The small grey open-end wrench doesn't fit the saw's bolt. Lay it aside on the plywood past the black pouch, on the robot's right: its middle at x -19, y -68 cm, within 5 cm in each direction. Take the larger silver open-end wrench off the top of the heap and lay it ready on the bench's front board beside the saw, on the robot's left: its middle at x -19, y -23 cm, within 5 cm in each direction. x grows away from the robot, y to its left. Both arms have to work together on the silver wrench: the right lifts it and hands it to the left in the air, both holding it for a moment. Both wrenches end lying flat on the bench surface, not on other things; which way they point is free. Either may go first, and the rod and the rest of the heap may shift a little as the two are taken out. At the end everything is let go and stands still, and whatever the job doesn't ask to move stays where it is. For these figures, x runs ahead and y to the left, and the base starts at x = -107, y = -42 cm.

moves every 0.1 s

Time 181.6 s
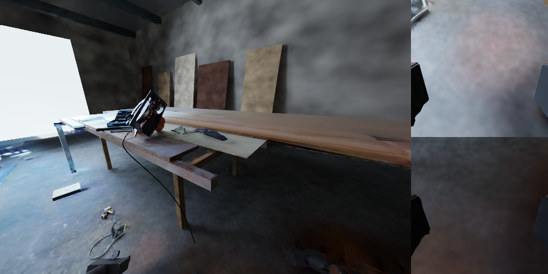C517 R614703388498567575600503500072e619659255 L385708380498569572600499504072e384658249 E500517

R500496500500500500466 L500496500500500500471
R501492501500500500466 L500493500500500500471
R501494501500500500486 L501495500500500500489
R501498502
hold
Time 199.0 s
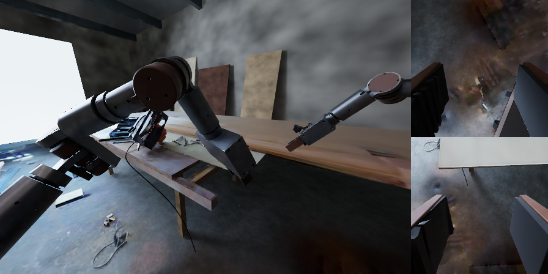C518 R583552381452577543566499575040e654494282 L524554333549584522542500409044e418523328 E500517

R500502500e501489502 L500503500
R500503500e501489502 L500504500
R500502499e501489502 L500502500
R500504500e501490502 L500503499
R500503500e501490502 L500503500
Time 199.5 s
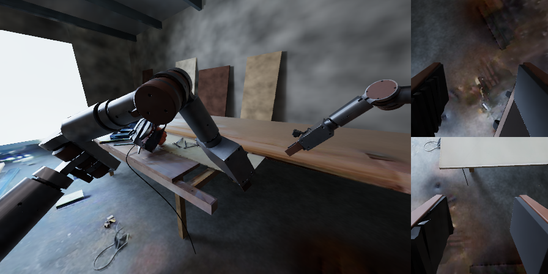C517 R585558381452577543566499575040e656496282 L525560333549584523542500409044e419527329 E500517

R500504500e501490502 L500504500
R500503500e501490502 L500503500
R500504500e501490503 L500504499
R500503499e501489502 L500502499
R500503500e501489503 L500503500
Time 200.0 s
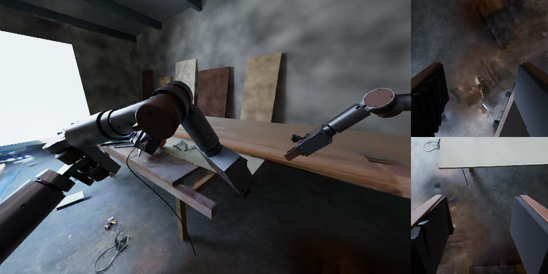C517 R582560381452577542565499576040e656494284 L523562333549584523543500410044e416527329 E500517

R500502500e501489503 L500502500
R500504500e501490503 L500504500
R500503499e501490503 L500503500
R500504500e501490504 L500504500
R500503500e500489504 L500503499
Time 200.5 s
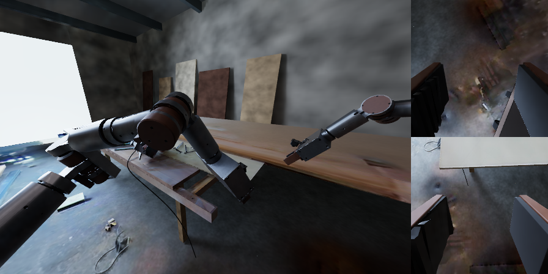C517 R584568380452577542565499576040e658498284 L525570332549584523543500410044e417532330 E500517

R500504500e501489504 L500504499
R500503499e500489504 L499503500
R500504501e500490504 L500504500
R500503500e500490504 L500503500
R500504500e500490504 L500504500
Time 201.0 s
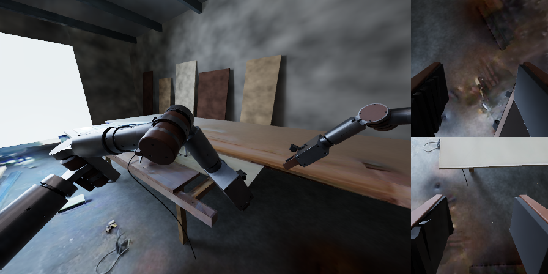C517 R586571385452577542565499576040e660496290 L527572336549584523543500410044e419533335 E500517

R500503499e500490504 L500503500
R500503500e500493503 L500504499
R500504500 L500504500
R500503500 L500503500
R500503500 L500504500
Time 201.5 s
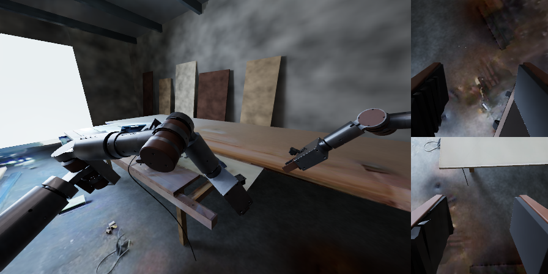C516 R583575380452577543566500575040e656498285 L523576332549584523542500409044e414535333 E500517

R500503500 L500503500
R500502500
hold
B505502503
B509504504
B514505505
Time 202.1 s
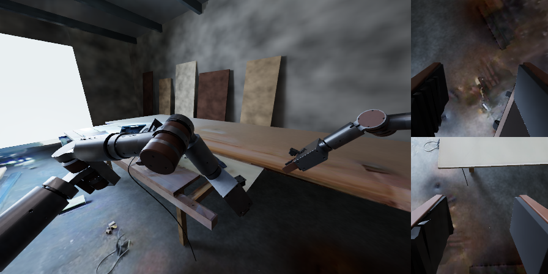C516 R583575380452577543566499575040e656498286 L523577332549584523542500409044e414535333 E500517

B517507505
B518508506
B518508506
B518509506
B518509506
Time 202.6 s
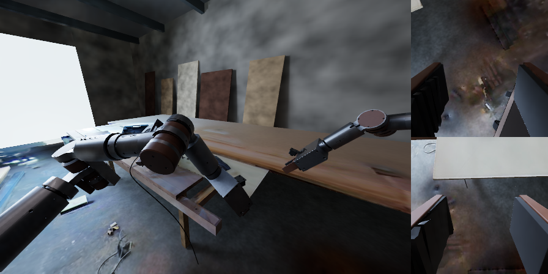C517 R582579379452577543566499575040e656501285 L522580332549584523543500409044e414539332 E500517

B518509506
B518509506
B518508506
B518508506
B518508506
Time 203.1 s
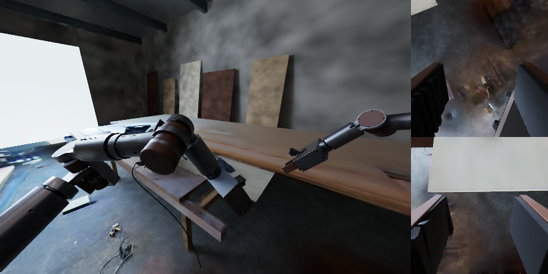C516 R582577380452577542565499576040e656499286 L523578332549584523543500410044e414537333 E500517

B518508506
B518509506
B518509506
B518509506
B518509506
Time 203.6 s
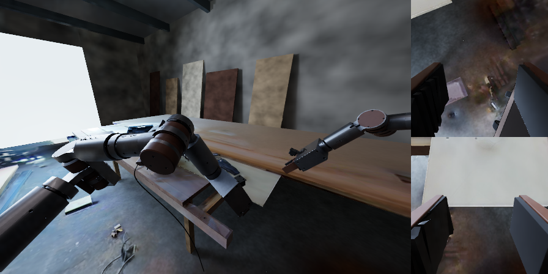C517 R581574380452577543566499575040e654496286 L521576332549584523542500409044e412534333 E500517

B518508506
B518508506
B518508506
B518509506
B518509506
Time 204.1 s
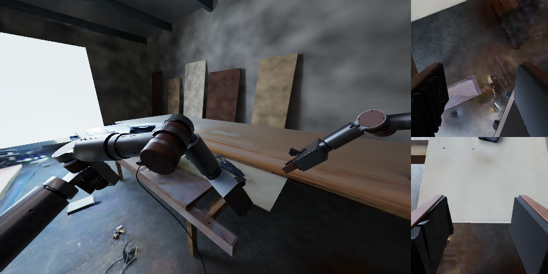C517 R583577381452577542566499576040e657499287 L523579333549584523543500410044e415537334 E500517

B518509506
B518508506
B518508506
B518508506
B518509506
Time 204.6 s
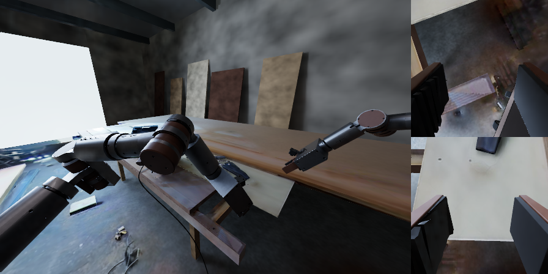C517 R583578380452577542566499575040e657500286 L524580332549584523543500410044e415538333 E500517

B518509506
B518509506
B518508506
B518508506
B518508506
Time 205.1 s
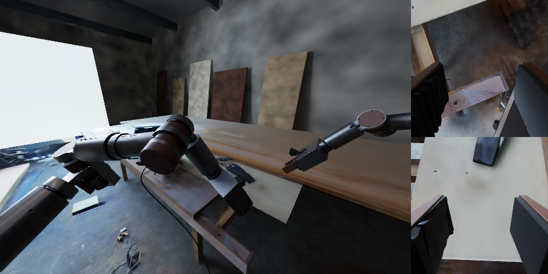C517 R582577381452577542566499575039e656499287 L522578333549584523543500410044e414536334 E500517

B518508506
B518509506
B518509506
B518509506
B518509506
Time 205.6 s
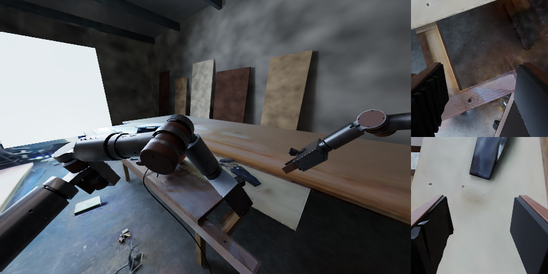C517 R581576380452577542565499576039e655498286 L521578332549584523543500410044e413536332 E500517

B518508506
B518508506
B518508506
B518508506
B518509505
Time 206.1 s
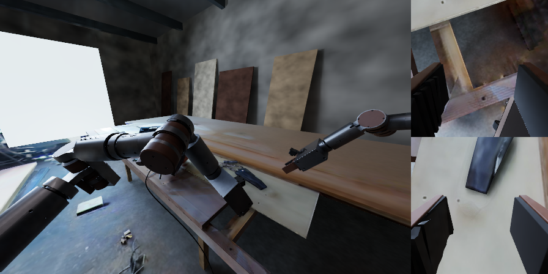C516 R582572382452577543566499575039e655495288 L522574334549584523542500409044e413532336 E500517

B518509506
B518509506
B518508506
B518508506
B518508506
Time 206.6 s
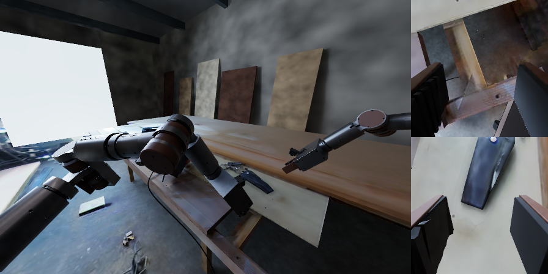C517 R584576382452577543566499575039e657498287 L524577334549584522542500409044e416536335 E500517

B518508506
B518509506
B518509506
B518509506
B518508506
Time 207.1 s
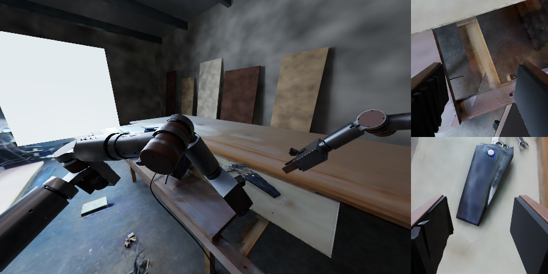C517 R583577381452577543566499575039e655499286 L523578333549584522542500409044e414537335 E500517

B518508506
B518508506
B518508506
B518508506
B518509505
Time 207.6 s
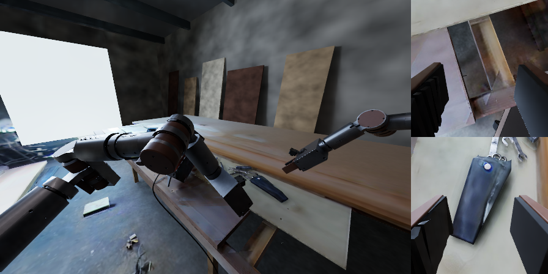C516 R584571383452577543566499575039e657493289 L524573336549584523543500409044e415531336 E500517

B518509505
B518509506
B518508506
B518508506
B518508506
